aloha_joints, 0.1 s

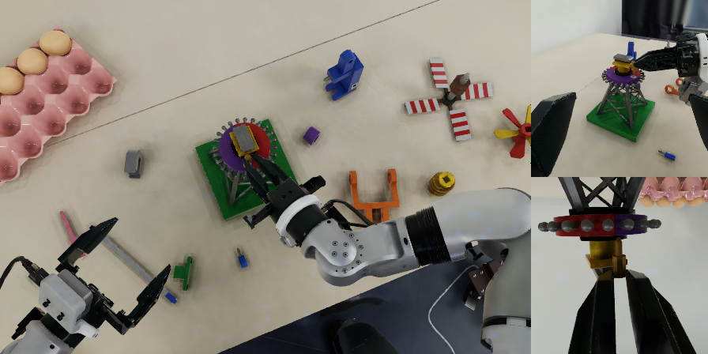R joints -78 -47 89 -21 -98 15 60, 351 -4 146, 92 30 -26, -31 95 1, 8. L joints -13 52 16 -10 -50 19 -57, 283 161 194, 51 -86 -5, -86 -51 0, 81. Camera 141 53 829, 26 -9 -96, -33 -94 0
[-0.228, 0.915, 0.278, -0.181, -0.868, 0.325, -0.990, 0.99, -1.370, -0.824, 1.559, -0.369, -1.719, 0.267, 1.056, 0.10]

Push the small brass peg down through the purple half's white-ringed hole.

[-0.228, 0.915, 0.278, -0.181, -0.867, 0.325, -0.990, 1.00, -1.366, -0.814, 1.563, -0.361, -1.727, 0.274, 1.060, 0.00]
